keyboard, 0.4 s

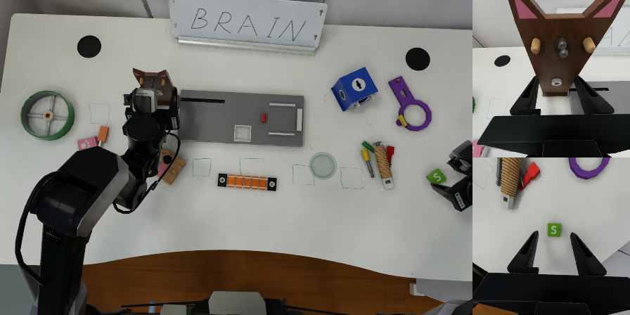R 461 899 109, -24 91 35, 82 0 58, 64. L -170 867 293, 5 38 92, 100 1 -5, 68. Camera 951, 0 99 17, 100 0 0

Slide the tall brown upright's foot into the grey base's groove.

L> d6 f1 x41
